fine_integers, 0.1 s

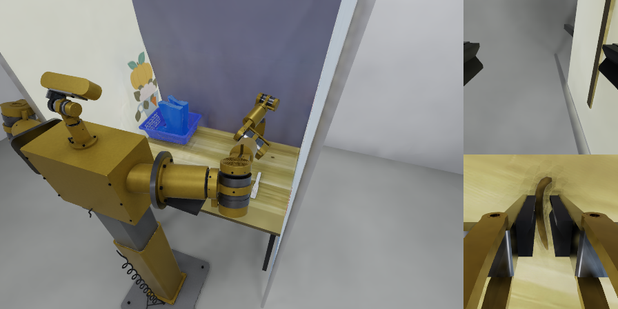R 674 -362 38, 16 4 -99, 27 -96 1, 12. L 344 487 164, -2 0 -100, 0 -100 0, 91. Camera -390 -581 995, 68 24 -69, 33 -94 0
67361,-36164,3828,-30851,-4272,-2578,1186,34431,48657,16432,31413,25,-365,9100

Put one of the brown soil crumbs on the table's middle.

67453,-36134,4843,-30842,-4370,-2627,104,34433,48642,16432,31411,21,-364,9100
